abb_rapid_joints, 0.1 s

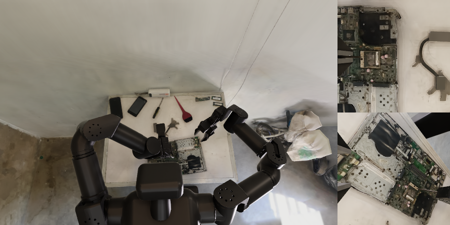R joints -58 -61 75 -94 -17 -13 83, 363 -218 93, -36 44 -82, 77 63 0, 44. L joints -119 11 -126 -132 -162 -24 46, 274 -16 114, 7 -4 -100, 12 -99 5, 4. Camera 47 -40 1247, 38 0 -92, -4 -100 -1
T_ROB_R: MoveAbsJ [-58.5,-61.0,75.2,-94.1,-16.5,-12.7,82.9], vmax, fine, tool0;
T_ROB_R: g_MoveTo 44.3;
T_ROB_L: MoveAbsJ [-118.6,10.9,-125.8,-132.4,-162.0,-24.3,46.0], vmax, fine, tool0;
T_ROB_L: g_MoveTo 4.3;

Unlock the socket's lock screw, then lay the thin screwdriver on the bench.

T_ROB_R: g_MoveTo 45.1;
T_ROB_L: MoveAbsJ [-118.4,10.5,-125.4,-131.7,-161.9,-24.1,46.3], vmax, fine, tool0;
T_ROB_L: g_MoveTo 0.0;
